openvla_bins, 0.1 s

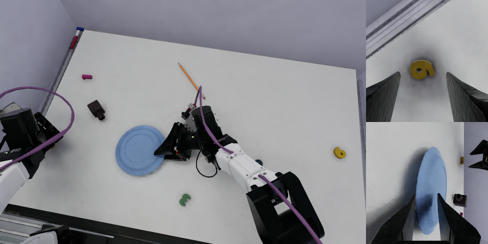R -71 99 756, -86 10 50, -48 -49 -73, 32. L -447 55 755, -49 -22 84, 72 -64 25, 61. Camera 779, 0 -36 -93

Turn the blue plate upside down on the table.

129 130 131 127 128 128 88 128 128 128 128 128 128 165
